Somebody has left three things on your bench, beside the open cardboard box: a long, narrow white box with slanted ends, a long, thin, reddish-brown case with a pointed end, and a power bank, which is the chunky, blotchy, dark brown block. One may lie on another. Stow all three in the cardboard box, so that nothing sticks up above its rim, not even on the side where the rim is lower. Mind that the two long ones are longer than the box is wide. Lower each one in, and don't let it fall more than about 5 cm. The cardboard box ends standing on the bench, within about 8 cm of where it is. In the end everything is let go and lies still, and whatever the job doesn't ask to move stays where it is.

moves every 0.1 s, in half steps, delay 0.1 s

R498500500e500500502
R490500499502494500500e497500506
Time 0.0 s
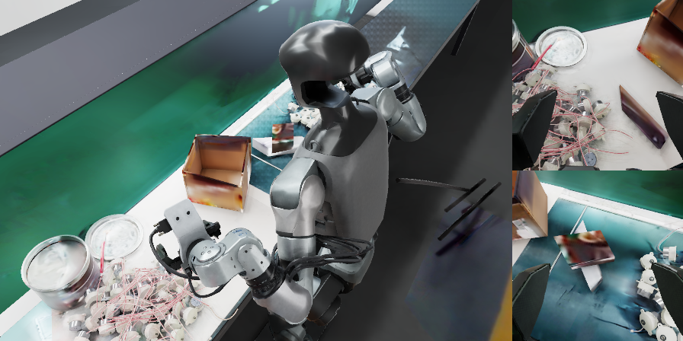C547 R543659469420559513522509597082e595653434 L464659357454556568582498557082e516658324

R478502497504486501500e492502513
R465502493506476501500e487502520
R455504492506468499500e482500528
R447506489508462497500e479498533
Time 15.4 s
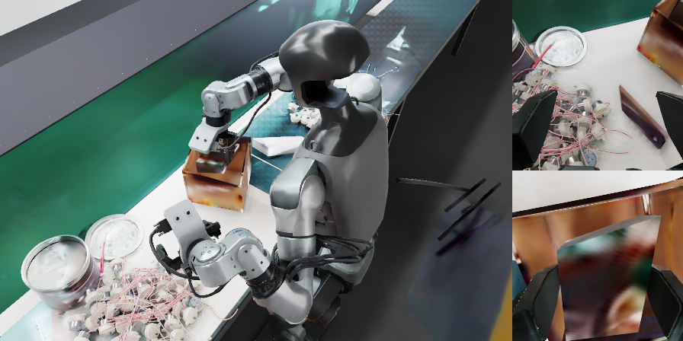C547 R476678422493598483409500541062e519624444 L464659357454556568582498557082e516658324

R502530502
R502532500
R502536498
R502536500
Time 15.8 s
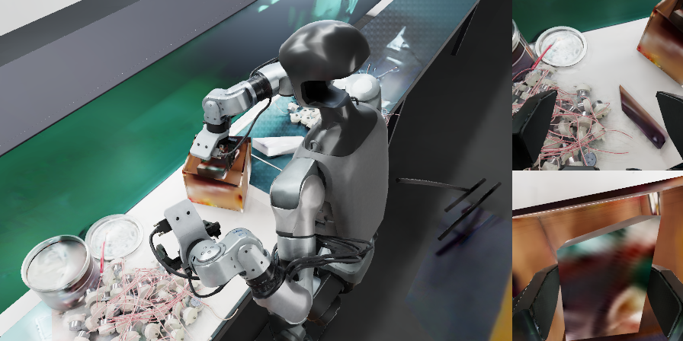C547 R476683423493598483409501541062e519627444 L464659357454556568582498557082e516658324

R500528500
R502530500
R502532500
R502538500
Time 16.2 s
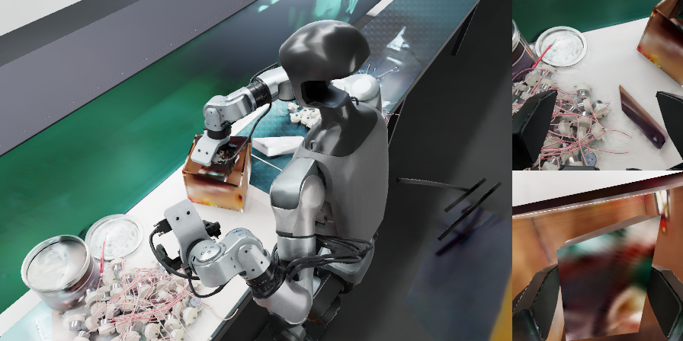C547 R476688423493598483409500541062e519630443 L464659357454556568582498557082e516658324

R502538498
R502530500
R502530500
R502532498
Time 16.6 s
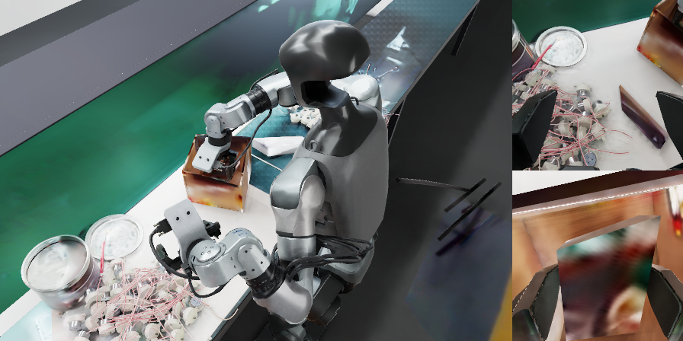C547 R475693423493598484409500541062e519633442 L464659357454556568582498557082e516658324

R504526499
R504514501500500498514
R502506498500500498513
R504506499500500498511
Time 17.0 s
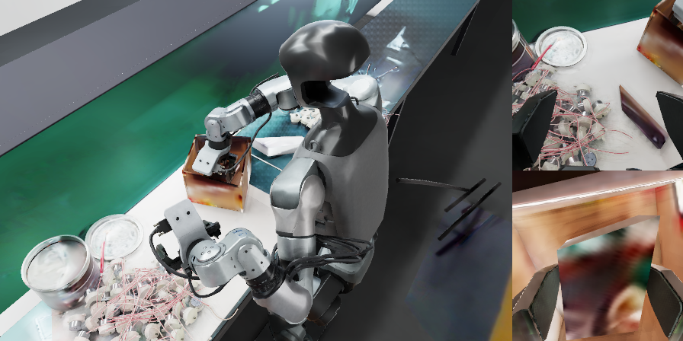C547 R475695423492598484409500542073e519635441 L464659357454556568582498557082e516658324

R505506497
R506506499
R506506499
R504504499
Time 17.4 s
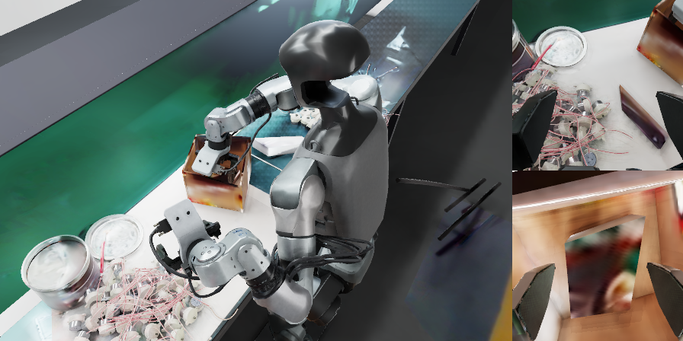C547 R475695423493598484409500541074e519635441 L464659357454556568582498557082e516658324

R504492499
R502480498
R502468498
R499472496
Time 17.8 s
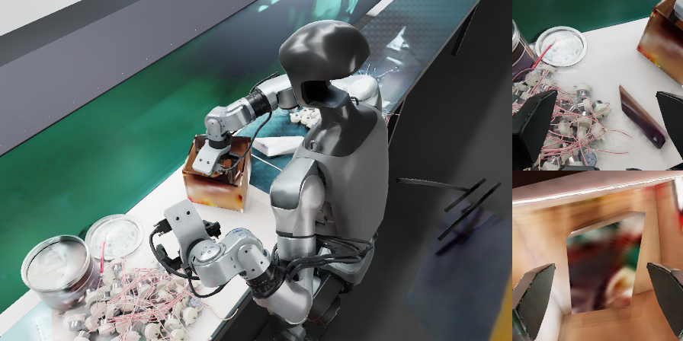C547 R476693424493599485409500541074e519634442 L464659357454556568582498557082e516658324

R499470494
R499468496
R499462496
R499462496
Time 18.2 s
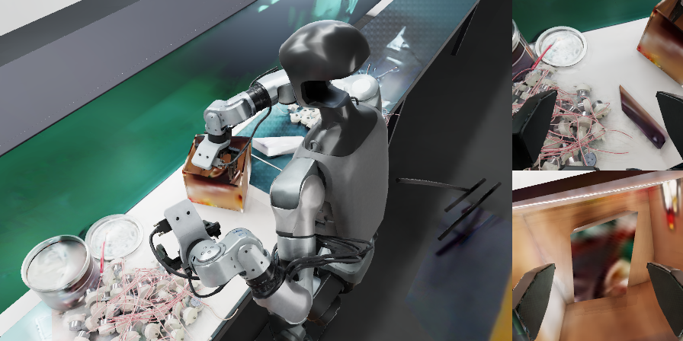C547 R476688424493599485409500542074e519631443 L464659357454556568582498557082e516658324

R499462496
R499470496
R499470496
R499468496
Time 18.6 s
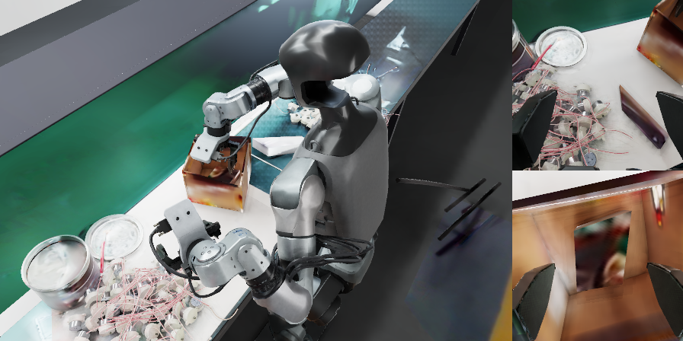C547 R476683424493599485409500541074e519627444 L464659357454556568582498557082e516658324

R498462498
R499462496
R499460496
R499470496
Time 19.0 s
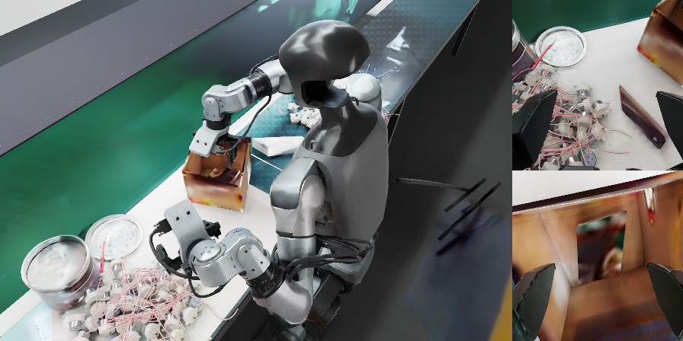C547 R476677423493599485409500541074e519624444 L464659357454556568582498557082e516658324

R498470498498502502508
R498468498498502502508
R496462497
R499462496
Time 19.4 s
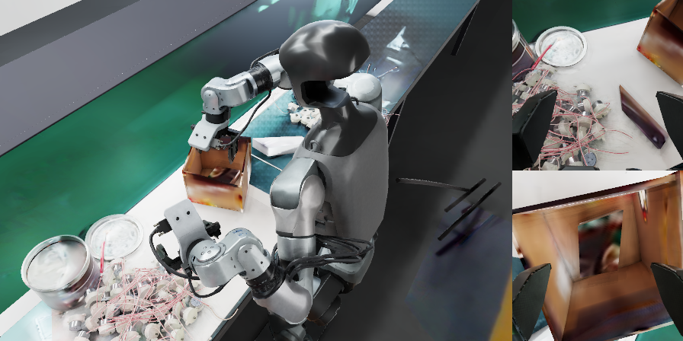C547 R476673423493599485409499542081e519621444 L464659357454556568582498557082e516658324

R498462498
R498460498
R498464498
R498476498
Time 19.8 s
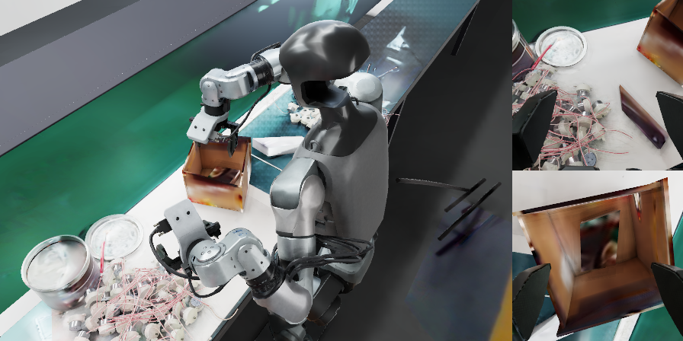C547 R476667423493599485409499542081e519618444 L464659357454556568582498557082e516658324

R498488498
R496492497
R496494497
R496494497
R498496498
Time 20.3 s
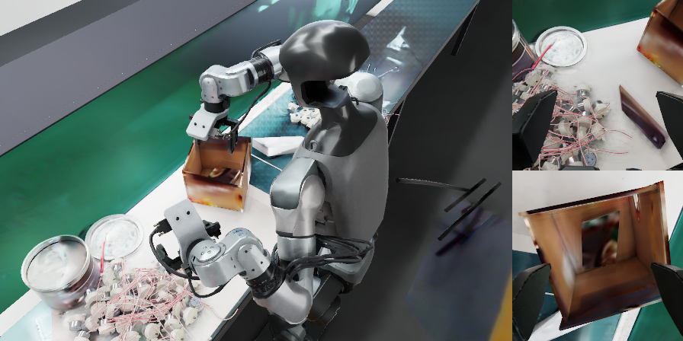C547 R476666423493599485409500541081e519617444 L464659357454556568582498557082e516658324

R498496500
hold
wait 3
R501500504e502498502
R502498514500506500500e505494507
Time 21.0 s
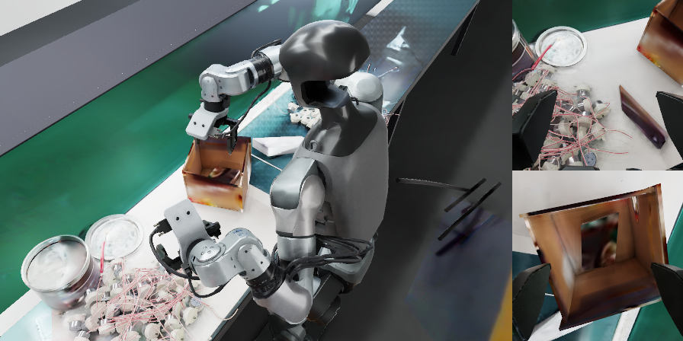C547 R475665423492598484409500542081e520616444 L464659357454556568582498557082e516658324

R506498531502516502500e512488516
R511500550504524503500e521482523
R521502565504532501500e530478530
R532504573504538501500e536474533
